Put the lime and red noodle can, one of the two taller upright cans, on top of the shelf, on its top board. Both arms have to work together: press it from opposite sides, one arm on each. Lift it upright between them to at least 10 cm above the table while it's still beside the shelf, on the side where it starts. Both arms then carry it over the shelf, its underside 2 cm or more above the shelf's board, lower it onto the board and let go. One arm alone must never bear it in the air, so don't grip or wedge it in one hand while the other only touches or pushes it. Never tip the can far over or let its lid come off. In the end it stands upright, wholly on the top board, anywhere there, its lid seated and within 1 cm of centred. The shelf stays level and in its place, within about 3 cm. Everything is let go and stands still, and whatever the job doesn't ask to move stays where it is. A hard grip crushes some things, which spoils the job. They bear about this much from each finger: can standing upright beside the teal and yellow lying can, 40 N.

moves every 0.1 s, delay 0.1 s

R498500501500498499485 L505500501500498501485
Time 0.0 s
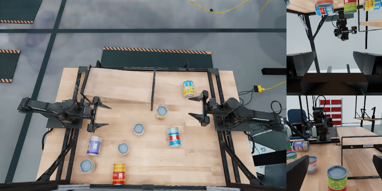C565 R560708333401498514514503599080 L457713322599505489512489599080

R497500501501497498485 L510500502500496502485
R492502503502492495477 L522500503499492505476
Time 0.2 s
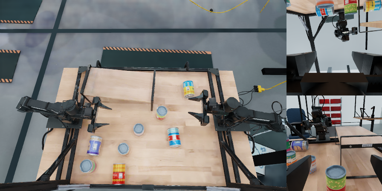C565 R559708334401499512512503599066 L459713322599507491510489599067

R489503504503488492485 L532501504499489507484
R484506507504484490477 L545502506499484508477
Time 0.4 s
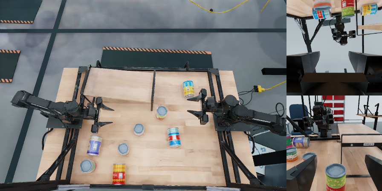C565 R557709335400504505505500600052 L465713322599512498503490599052

R481509509504482488484 L554507509499480511484
R480513510504480487477 L559511509499479512476
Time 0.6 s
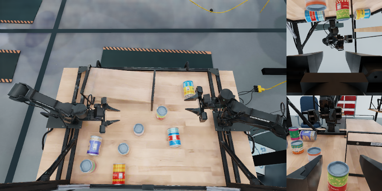C565 R553710337401512494494497600038 L475716324597521511491490599038

R480517509505479486485 L560513509498479512484
R480522510505479485478 L559517509498478513477
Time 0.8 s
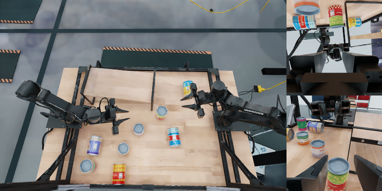C565 R549715340405524481479496598024 L487719325592530524478489597024

R481524510505479486485 L557520508499478513485
R483527510504480486482 L552522508499478513482
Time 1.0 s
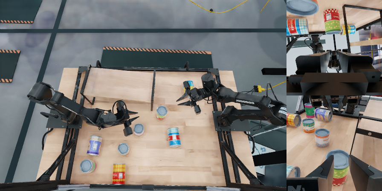C565 R545719342412535469465496594010 L499723326584539538464487592010

R485529508504480486490 L548523507499479513490
R488526506504483488500 L536521506499482511500
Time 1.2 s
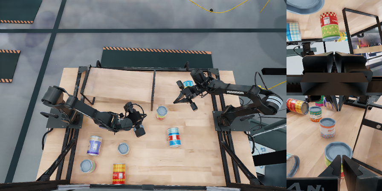C565 R542725344421544458452497588000 L509728328574546549452483586000

R490522504503486491500 L527517504499485509500
R494516503501491494500 L516513502499490506500
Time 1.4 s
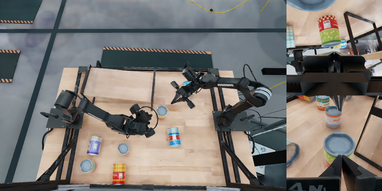C565 R540730345429551452443499582000 L514732329565551557445480581000

R497510502501494496500 L510508501500494504500
R499505500501498498500 L504504502
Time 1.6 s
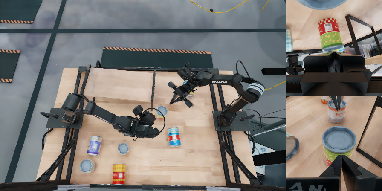C565 R539732346432553449440500580000 L516734329560553559442479578000

R500503499 L501501501
R500502499
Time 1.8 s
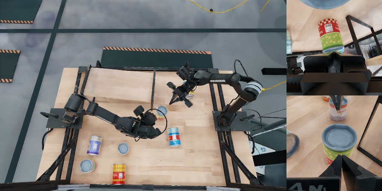C565 R539733346433554449440500580000 L517734329560553560441478578000

hold
hold
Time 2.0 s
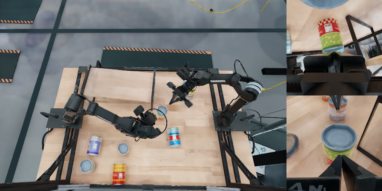C565 R539733346433554449440500580000 L517734329560553560441478578000

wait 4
R500504500501500499500 L501504501499500501500
R499508500502500497500 L501509502498499502500
R498518499504500494500 L503517505495498505500
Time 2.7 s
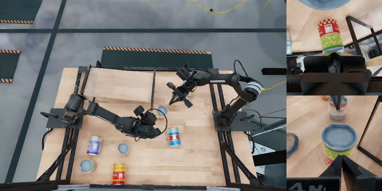C565 R539734345434555450439500580000 L517736329559555560441478578000

R496526498506500492500 L504524506493498508500
R495524496505500493500 L505523506494499507500
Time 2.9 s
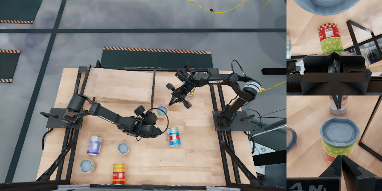C565 R538739345437561452439500580000 L518740331555560558441479578000

R493519495504500496500 L507518506497499504500
R493510495 L507510506
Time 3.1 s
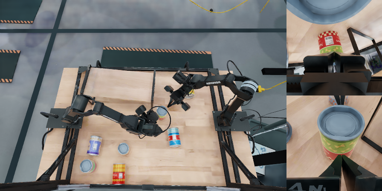C565 R537743344439564454439500579000 L519744332552564557441479578000

R493504495 L507504505
R494501495 L507501504
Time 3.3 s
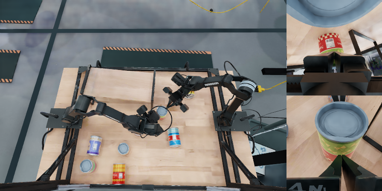C565 R536744343439565454439500580000 L520745333551564557440479577000

R494500495 L507499504
R496495497 L504496504
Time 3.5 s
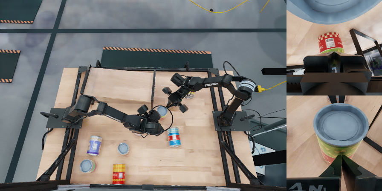C565 R535745343439566455441500580000 L521745333551564557441478578000

R498492497 L502492503
R498483498 L502482504
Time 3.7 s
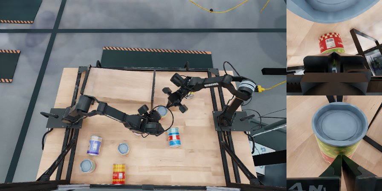C565 R535744343440567456441501581000 L521745332551565556442478578000

R498476498 L502475504
R498478497 L502478503
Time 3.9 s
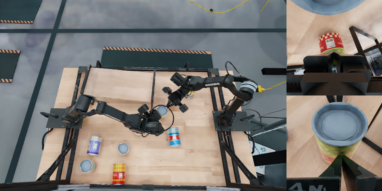C565 R535740343440567456441501581000 L521741332551565556442478578000

R498484498 L502484503
R498491498 L502491503
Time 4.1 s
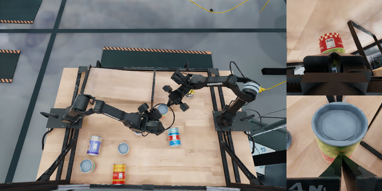C565 R535737343440567456441500581000 L521738332551565556442478578000

R498495498 L502495504
R498497498 L502497503
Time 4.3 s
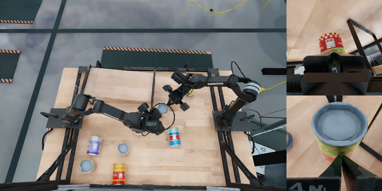C565 R535737343440567456441501581000 L521738332551565556442478578000

R498497498 L502497503
R498497497 L503497503
R498497498 L503497503
R498497498 L502497503
R498497498 L502497504
R498497497 L502497503
R498497498 L502497503
R498497498 L502497503
R498497497 L502497504
R498497497 L502497503
R498497497 L502497504
R498497498 L502497503
R497497497 L502497504
R497497497 L502497503
R498496498 L502496503
R498497498 L502497503
R498497498 L502496504
R498497498 L502496504
R498497498 L502497503
R498493498 L501493503
R499488498 L501488502
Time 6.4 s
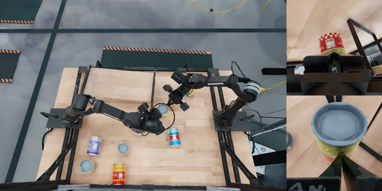C565 R535736343440567456441501581000 L521737332551565556442478579000

R499476498 L501476502
R499468498 L501467502
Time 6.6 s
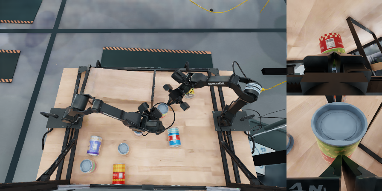C565 R535733343440566455441501581000 L521734332551565556442478578000

R499455498500501501500 L501454502500501499500
R500448498500502501500 L500447503500503499500
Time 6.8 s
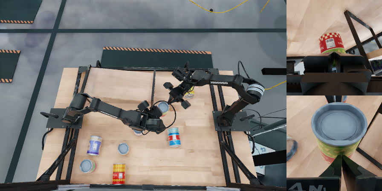C565 R535725343439566456441500581000 L521726332551565556442478579000

R500444497499506501500 L499443505500507499500
R501443497499509501500 L498443506500509499500
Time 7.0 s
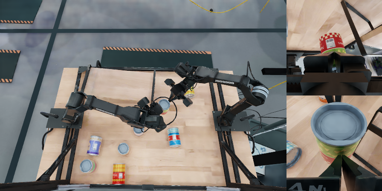C565 R535714343438566458444500583000 L521715332554565553446479581000

R498443499500512501500 L494444509500512499500
R495445501500513501500 L491445511500513499500
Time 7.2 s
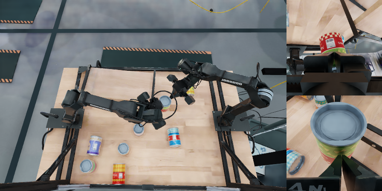C565 R535703343434566463451500587000 L520703334559565548452479585000

R481465512500513500500 L478467523500514500500
R468485522500513501500 L466488533500513500500
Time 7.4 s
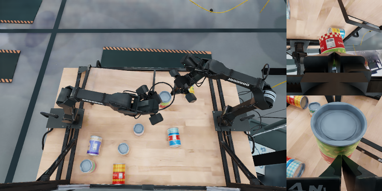C565 R533694345431565470460500592000 L516694337563565542461480590000

R461497528499513500500 L461500538500513500500
R461497528500513501500 L461500537501513499500
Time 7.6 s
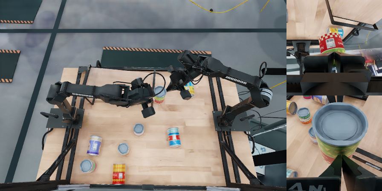C565 R525694351428566477469500595000 L508695345566566536469480593000

R460497527500512501500 L462498538500512499500
R459496529500511501500 L461500537500512500500
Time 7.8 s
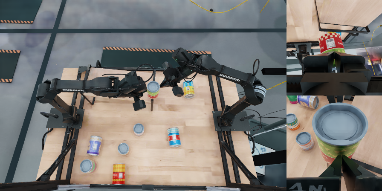C565 R518694357426566484479500598000 L500695353569565531477480595000

R461503528500508500500 L463506534500510499500
R463508526500506501500 L466511532500508499500
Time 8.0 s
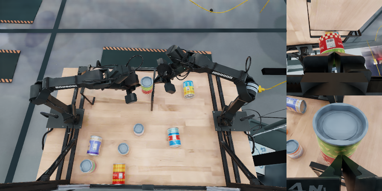C565 R510694363426566489485500599000 L492695361572565525484481597000

R477519514500503501500 L481521518500504499500
R490528505 L494527506
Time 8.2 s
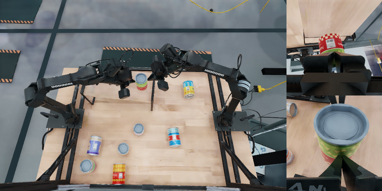C565 R505698367425566491488500599000 L487699366572565522487481597000

R496523499 L500523500
R497516498 L501514500
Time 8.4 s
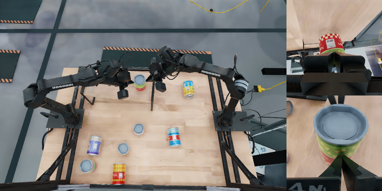C565 R504704368426566491488500599000 L486706366572566523486481597000

R499509498 L502508499
R499508498 L502507499
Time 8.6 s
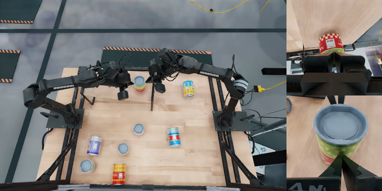C565 R504706368425566491488500599000 L486708366572565523486481597000

R499507499 L502505500
R499507499 L502505500
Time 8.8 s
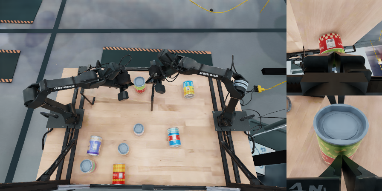C565 R504707368425566491488500599000 L486709366572565523486481597000

R498503499 L502502499
R498501498
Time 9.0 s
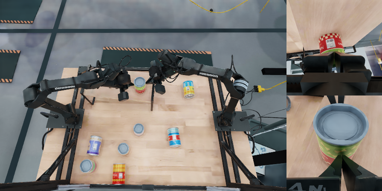C565 R505708368425566491488500599000 L487709366573565523486481597000

R498501498
R498500498
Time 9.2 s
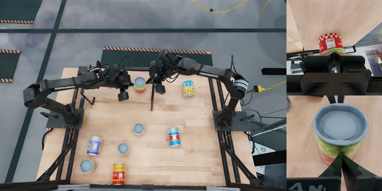C565 R505708368425566491488500599000 L487709366573565523486481597000

R498501498
R498500497
R498499498
R498500498
R498499498
R498500498
R498500498
R498500498 L502499499
R498500498
R498499498
R498501498
R501501498 L499500499
R503500499 L496500499
R511497500 L488497497
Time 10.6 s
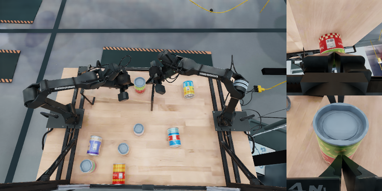C565 R505708367425565491488500599000 L486709365573564523487481597000

R520494503 L480493497
R523483503 L478482497
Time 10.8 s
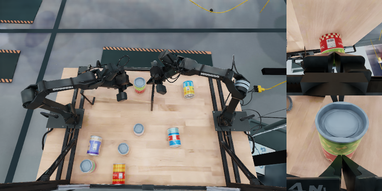C565 R508707368425565491488500599000 L483708365573564523486481597000

R522473503 L479474497
R517471502 L483471498
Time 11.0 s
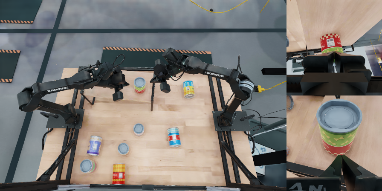C565 R513702368425565491488500599000 L478703364573564523486481597000

R512474501 L487475498
R507483500 L492483499
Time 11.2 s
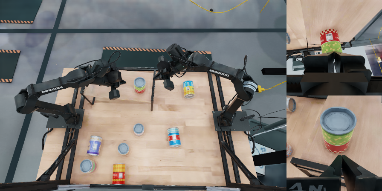C565 R515697369425565491488500599000 L476698364573564523486481597000

R505489500 L496488499
R502495500 L498495499
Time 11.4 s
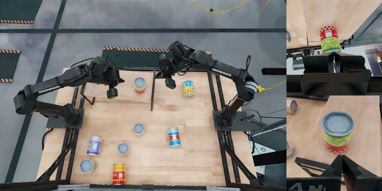C565 R516695369425565490488500599000 L475696364573564523486481597000

R501498500 L499498500
hold
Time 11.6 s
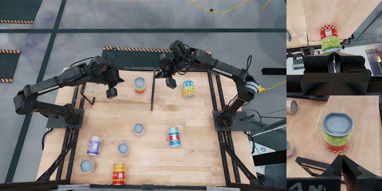C565 R516694369425565490488500599000 L474695364573564523486481597000

hold
hold
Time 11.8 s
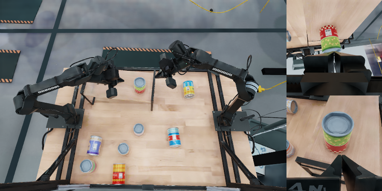C565 R516694369425565490488500599000 L474695364573564523486481597000

hold
hold
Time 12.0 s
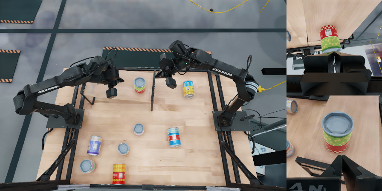C565 R516694369425565490488500599000 L474695364573564523487481597000

hold
hold
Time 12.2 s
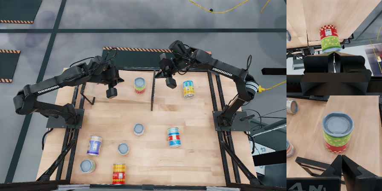C565 R516694369425565490488500599000 L475695364574564523487481597000

hold
hold
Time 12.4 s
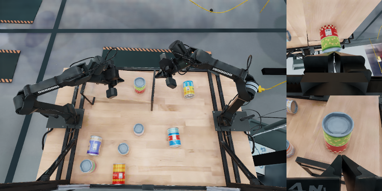C565 R516694369425565490488500599000 L475695364574564522487481597000

hold
hold
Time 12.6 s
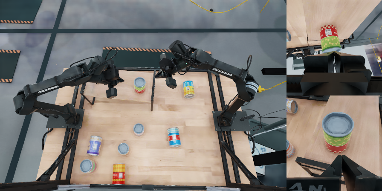C565 R516694369425565490488500599000 L475695364574564523487481597000

hold
hold
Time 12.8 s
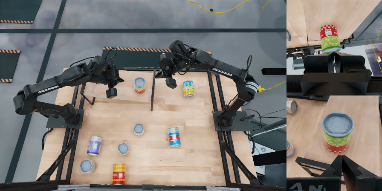C565 R516694369425565490488500599000 L475695364574564523487481597000

done
